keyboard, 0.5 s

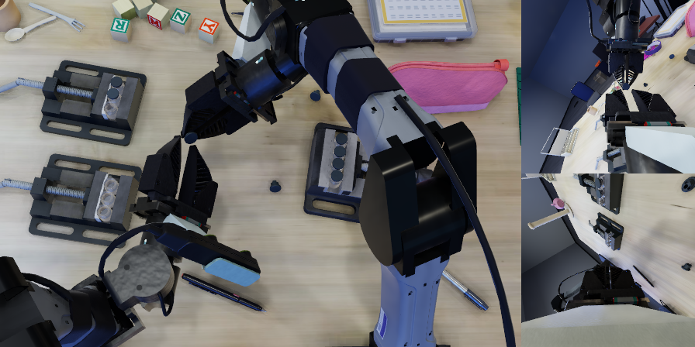R -49 696 313, -74 60 -30, 65 75 -11, 11. L -51 695 282, 19 0 98, 64 76 -12, 31. Camera 859, 7 94 34, 100 -7 0

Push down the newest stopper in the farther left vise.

R> x11 L> a1 f1
